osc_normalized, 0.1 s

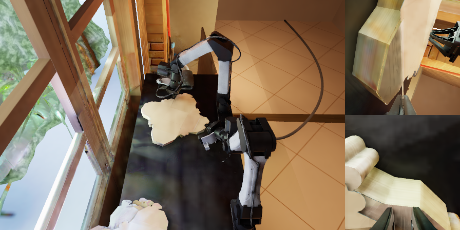R 289 -390 47, 8 -3 -100, -36 -93 0, 18. L 110 -155 61, 54 -76 -37, 38 -17 91, 2. Camera 256 606 936, 3 -69 -72, -100 -4 0

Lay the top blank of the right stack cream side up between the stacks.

[0.000, 0.000, -0.003, 0.000, 0.000, 0.000, 0.65, -0.001, -0.001, 0.010, 0.000, 0.000, 0.000, 1.00]
